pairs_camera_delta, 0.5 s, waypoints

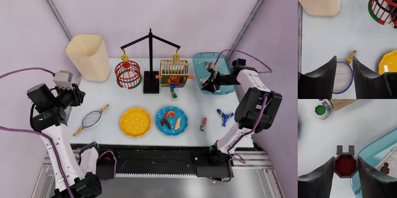R 330 -79 863, -72 -3 70, 47 -76 45, 36. L -325 -29 686, 14 -56 82, 99 10 -10, 25. Camera 849, -3 -51 -86

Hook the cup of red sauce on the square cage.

R: position x=-47 y=-75 z=+1 rotation rx=+1.1 ry=-9.0 rz=-10.2 grip=-36 | L: position x=+0 y=+0 z=+0 grip=+1
